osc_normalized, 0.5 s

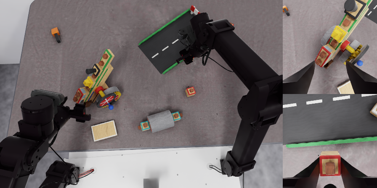R 445 -189 68, 17 9 -98, 47 -88 0, 31. L 241 246 189, 67 -16 -73, -23 -97 0, 56. Camera 76 32 765, 30 -1 -95, -5 -100 0

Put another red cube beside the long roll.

[-0.379, 0.635, -0.017, -0.003, -0.012, -0.138, 1.00, 0.000, 0.000, 0.000, 0.000, 0.000, 0.000, -0.24]
